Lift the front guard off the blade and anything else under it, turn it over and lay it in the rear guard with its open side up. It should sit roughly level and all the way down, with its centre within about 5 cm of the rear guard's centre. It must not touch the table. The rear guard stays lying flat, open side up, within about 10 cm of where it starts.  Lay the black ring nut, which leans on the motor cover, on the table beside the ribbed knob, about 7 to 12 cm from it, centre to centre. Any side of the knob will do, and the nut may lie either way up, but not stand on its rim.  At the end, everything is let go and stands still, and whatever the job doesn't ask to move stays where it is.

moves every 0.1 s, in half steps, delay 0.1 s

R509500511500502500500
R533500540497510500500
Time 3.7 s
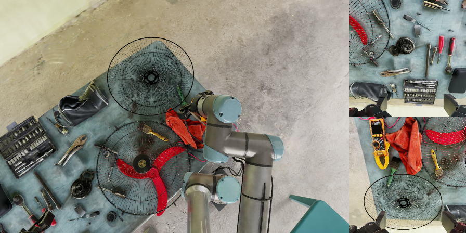C574 R511723331470588536423500436087 L380719221470587539425503434088

R577500585496522501500
R636502636494538500500
R704508680493552502500
R678508652493546502500
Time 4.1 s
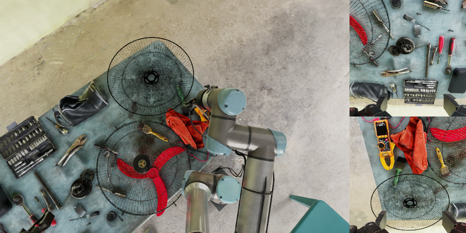C574 R519723339473589537418499442087 L380719221470587539425503434088

R737518667492554503500
R685514619493542502500
R754526634492552503500
R703522598493540502500
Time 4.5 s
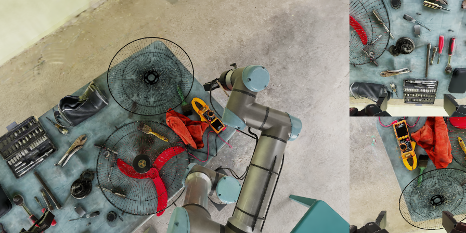C574 R543725358480590539408497460087 L380719221470587539425503434088

R784536606492554503500
R726530576494542503500
R807548573493554504500
R741540549494542503500
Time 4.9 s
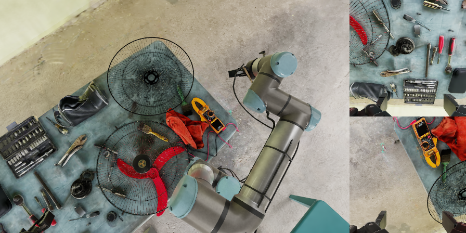C574 R575729372487591539402494481087 L380719221470587539425503434088

R819558535492554506500
R749548518494542506500
R815566495493552507500
R744552488496540504500
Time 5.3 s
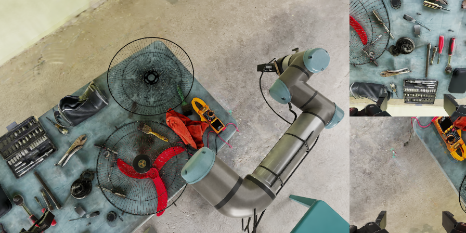C574 R604734376492592538400492499087 L380719221470587539425503434088

R798570462494548506500
R726554464496536504500
R763568437496544504500
R697552448496532504500
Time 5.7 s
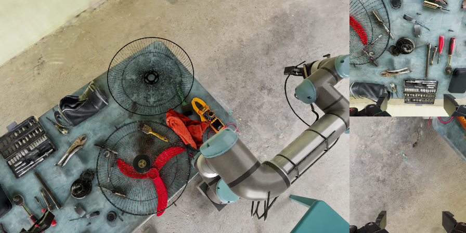C574 R639742373497593537402490518087 L380719221470587539425503434088

R716562428497536506500
R706562421497534506500
R677554426499530504500
R629540444499522501500
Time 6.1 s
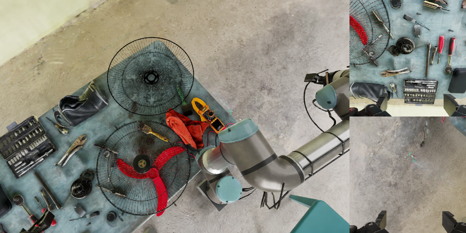C574 R661748366500593536406488531087 L380719221470587539425503434088

R580524463499514501500
R545512479500508500500
R525506488
R514504494
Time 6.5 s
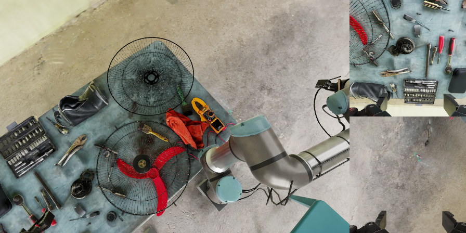C574 R673752361502593536408488537087 L380719221470587539425503434088

R510502496
R506500497
hold
hold
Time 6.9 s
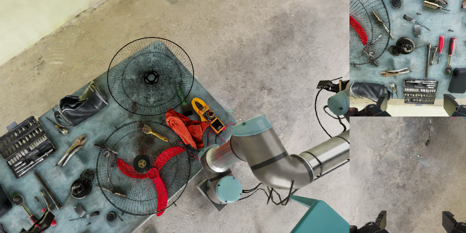C574 R674752360503593536408488538087 L380719221470587539425503434088

hold
hold
L500500500486540517500
L500500500471582536500
L500500500459620552500
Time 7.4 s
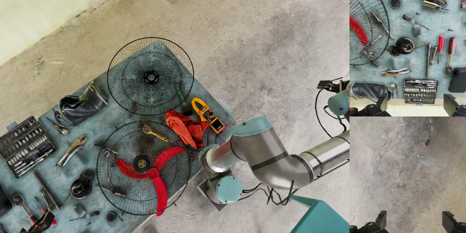C574 R674752360503593536408488538087 L380719221470587539422501438088

L500500500449644565500
L500500500446658570500
L500500500443664573500
L500500500441670576500
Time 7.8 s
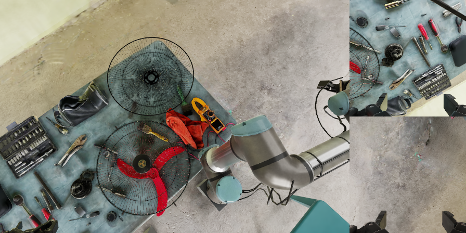C574 R674752360502593536408488538087 L380719221470587538405473488088

L500500500439676578500
L500500500437680580500
L500500500435686582500
L500500500435690585500
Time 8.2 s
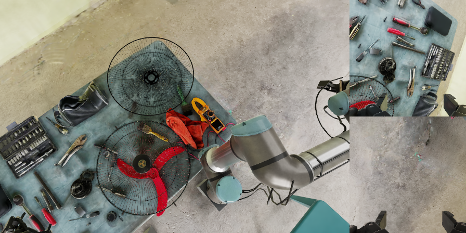C574 R674752360502593536408488538087 L380719221470587538428453550088

L500500500432696588500
L500500500445660572500
L500500500457626556500
L500500500470590540500
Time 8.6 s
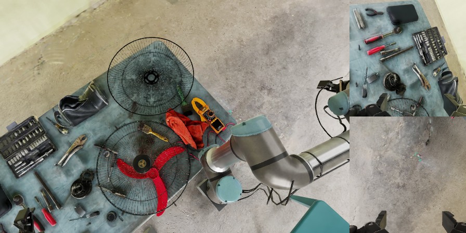C574 R674752360503593536408488538087 L380719221470587539485456588088

L500500500481556526500
L500500500490530513500
L500506503494516506500
L504526513493514499500
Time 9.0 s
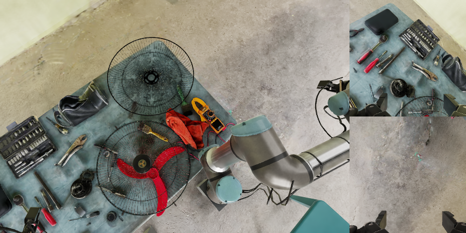C574 R674752360503593536408488538087 L380719221470587539517465592088

L508556527490520490500
L512596542486528483500
L517634558483538475500
L524670565481546468500
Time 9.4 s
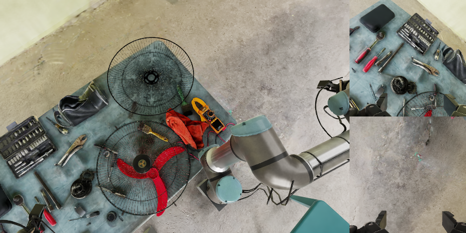C574 R674752360503593536408488538087 L381725224475589538524468592088

L530700567484554459500
L537722563488560452500
L545736554496564446500
L552742541504566441500
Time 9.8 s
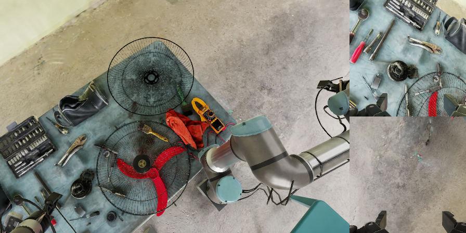C574 R674752360503593536408488538087 L384747232497594534538470587088

L559738529516564437500
L564726514527560437500
L567708503538552437500
L568684493547544440500
